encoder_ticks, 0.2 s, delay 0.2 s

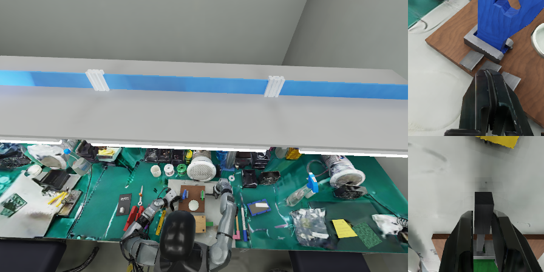R joints -101 -31 140 57 -106 9 -56, 356 -133 34, 0 19 -98, -100 -4 0, 14. L joints -31 51 -29 -1 -36 24 -26, 319 97 25, 52 -64 -56, -78 -62 0, 0. Camera -48 -66 1090, 64 3 -76, 7 -100 2
894,1691,3643,2694,839,2156,1414,14,1696,2627,1716,2036,1641,2322,1750,0

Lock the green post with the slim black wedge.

879,1687,3643,2690,836,2153,1420,0,1691,2628,1712,2034,1635,2340,1749,0
